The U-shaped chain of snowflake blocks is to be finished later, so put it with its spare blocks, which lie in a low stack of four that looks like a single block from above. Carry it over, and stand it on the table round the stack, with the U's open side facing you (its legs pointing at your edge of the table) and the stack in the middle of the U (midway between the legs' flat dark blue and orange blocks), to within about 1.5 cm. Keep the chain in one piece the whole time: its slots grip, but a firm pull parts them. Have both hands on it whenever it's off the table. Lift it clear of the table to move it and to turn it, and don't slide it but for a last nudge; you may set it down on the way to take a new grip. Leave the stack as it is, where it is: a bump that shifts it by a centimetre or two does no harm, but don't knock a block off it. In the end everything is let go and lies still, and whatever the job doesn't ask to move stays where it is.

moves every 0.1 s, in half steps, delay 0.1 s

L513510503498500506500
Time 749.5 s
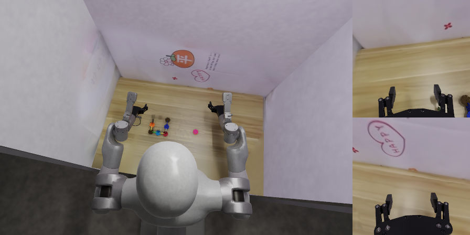C571 R558767363492556582600500509071e577761236 L448773364516562577598501478071e416760242

L525518507494500513500
R498500499500500500492 L545528511492502522492
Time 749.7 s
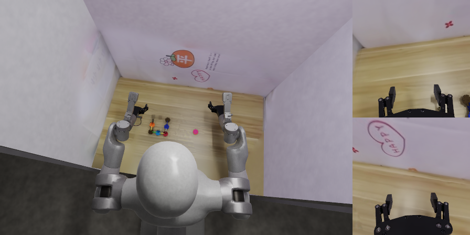C571 R558767363492556582600500509071e577761236 L450775364513564576598505479071e417761245

R497500500500500500492 L556534517490504528492
R497500500498500499494e519494502 L551528513492504519495e508500553
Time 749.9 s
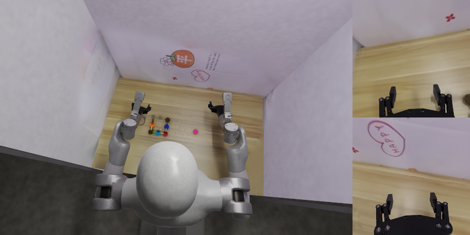C571 R558767363492556582600500509065e577761236 L455779365506568573596515478065e420762250

R496502499498498499494e522492505 L550526515492508522495
R499500502500498497495 L553536514489510532495
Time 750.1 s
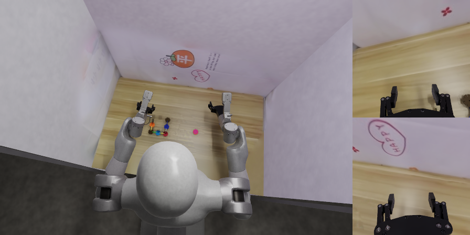C571 R557767363492557582600500510062e578760237 L460782366503571571595520476063e419761257

L534520515495508525500
R497502500497500500500 L534518515494512523495
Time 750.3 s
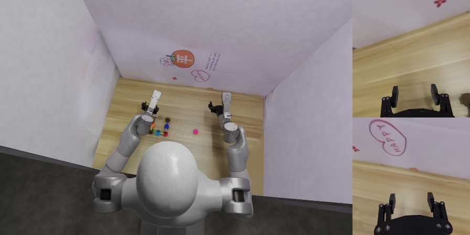C571 R557767363492557582600500510059e579760237 L464785368499572569592529472060e416758265

R496502499e519492508 L540530514489516530500e483456597
R491502498497498500492e524490509 L539524519489522532493
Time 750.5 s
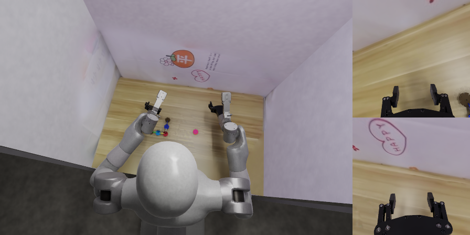C571 R556767363491558581600501510059e580760238 L469789368495576565587535465057e415755273

R496502499497496495492 L535520518489524532495
R490502500495496496491 L529516515489526530493e492426599
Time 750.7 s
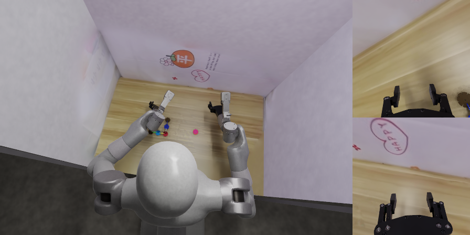C571 R556768363491559580599500511053e582759239 L473792369492578562579542456053e414749284

R488502498496498499495 L523512513489528527495
R486504499494498501493 L513508516490528525493
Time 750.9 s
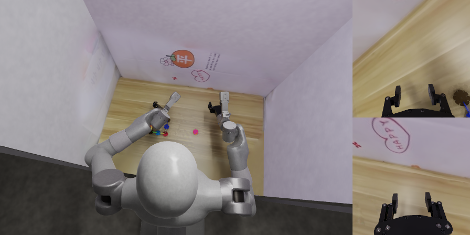C571 R555768362491560579599499512049e581759240 L476794370491581559570547446049e414741293

R484504497493496499495e521492519 L514508511488530524495e501406578
R483502499493496499493e526488521 L505504509487530523493e502400571
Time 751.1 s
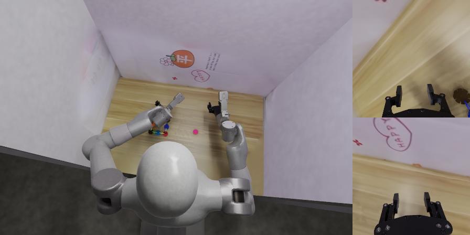C571 R552769362489562577599501513045e582759241 L479796369491583555560548436045e414733300

R492502501494496495495 L501498511488532521495
R486504499493496497493 L501498508489532520493
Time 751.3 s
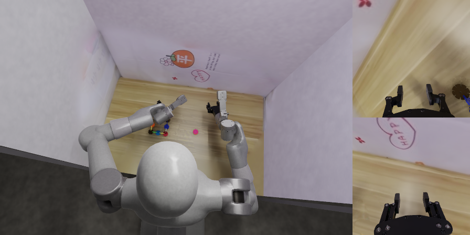C571 R552769362490564576599499515041e584758243 L479797370492586551548548427041e414724306

R481504498493496499495 L501500506489532517495
R476504498492494501493e527486527 L497500503489534517493e517400539
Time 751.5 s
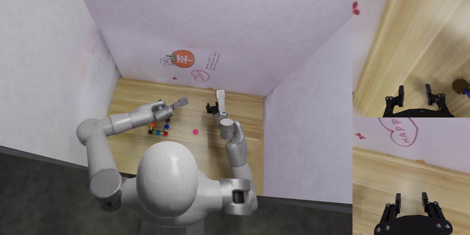C571 R549769361488566574599499516037e584758246 L480797369493588548536547419037e415715310

R481506498491494498495e539478531 L495498503489534517495e525392536
R486504499491494495493 L491492508490534515493
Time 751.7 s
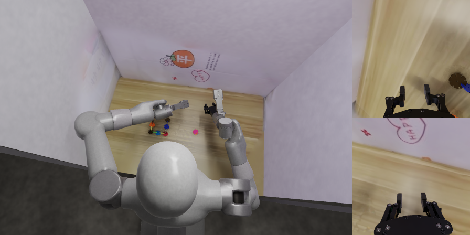C571 R547770361487569571598500518033e587756248 L481798368494590544523544413034e418705314

R481504498490494497495 L491492505489534514495
R478504498488494498493 L489494501490536512493
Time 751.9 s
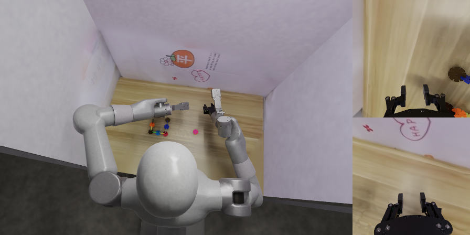C571 R544771360485572568598501520029e589755252 L480798368496592539510540409030e420697316

R478506498488494498495 L490496500490536512495
R476506498488494498495 L487498497488534511495e523444503
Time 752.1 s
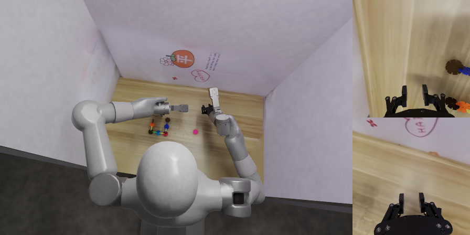C571 R542772359484575564597502522025e590753255 L480798367497593536496536407026e422691317

R473508496487494500500 L488496498488534511500
R471508495487494500500e513482538 L484494497488536511500
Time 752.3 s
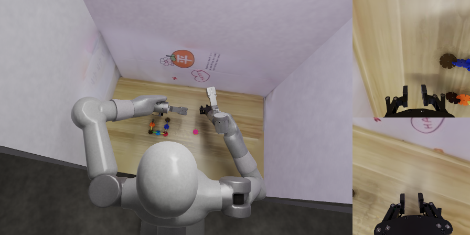C571 R538773358482579559597504525023e591752259 L479798366499595531482531406024e425686317

R471508495487494500500e510480539 L487496494488536508500
R468510495486494501500 L485496496489536507500e488494496
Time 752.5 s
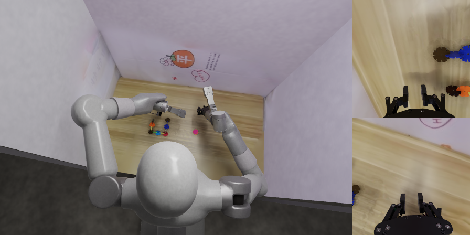C571 R535775357480582554596505527023e592750262 L478798365500596527469525409024e426683317

R464512494485494503500 L485496496489536507500e483506496
R458514492483496505500e507476542 L488500490486532504500
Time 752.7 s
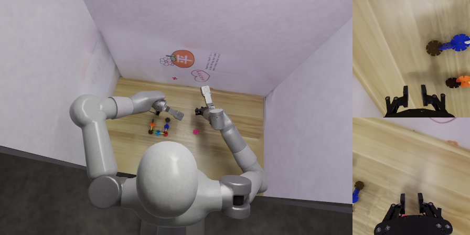C571 R531776356478584549596508528023e592749266 L476798364501597523455521413024e425682316

R456514490486496504500e516468544 L488500490486534504500
R466516491487496503500 L484498495488536506500
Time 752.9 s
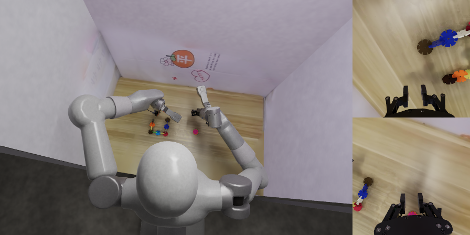C571 R526778354476587544595512529023e592747270 L476798363502599517444515419024e424681316

R462518487486498504500 L485498493488536506500e480516496
R454520483486500504500e498484532 L483498492489536504500e473526496
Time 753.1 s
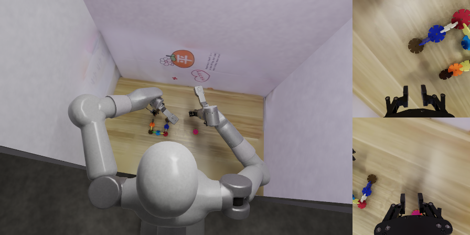C571 R523780353474588539595515529023e592746273 L474797362501599513432510427024e423682316

R448522481488500506500e500480531 L489502486487534500500
R457522483490502502500 L487500487487534503500
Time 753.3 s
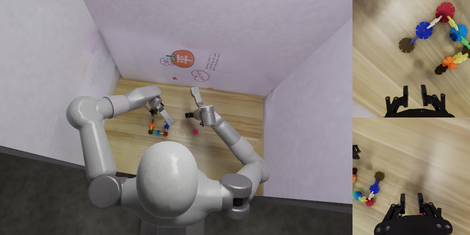C571 R517783350472590535594518528023e591745275 L473798360503600507423507436024e422684316

R454524481491504505500 L483498492487534503500
R446526474492506504500e485498519 L483498492487536503500e486524499
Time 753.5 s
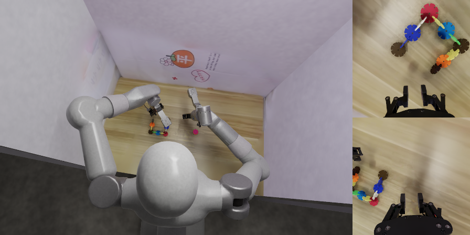C571 R513785349471590532594521526023e590744277 L472798358503600502415503447024e421685316

R446530472493508502500e488494521 L482500491487536503500e484530497
R447526473496510499500 L490504484486534499500
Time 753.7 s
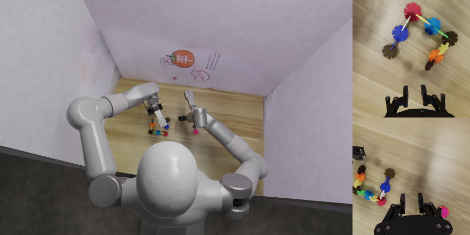C571 R507788346472591531595522522023e588745279 L470798357501600496409500459024e421686316

R446528472498512496500 L486500489487536500500
R439528464499512494500e474494533 L486500489487536500500
